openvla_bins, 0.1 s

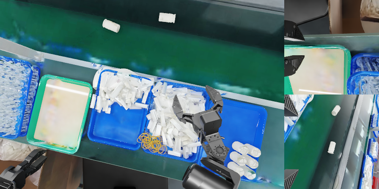R 174 -21 699, -20 -76 62, 95 -30 -5, 108. L -429 260 820, 26 -34 91, 17 -91 -39, 33. Camera 871, -7 -1 -100

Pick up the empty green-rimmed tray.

128 128 128 128 128 128 255 130 127 136 128 128 128 76
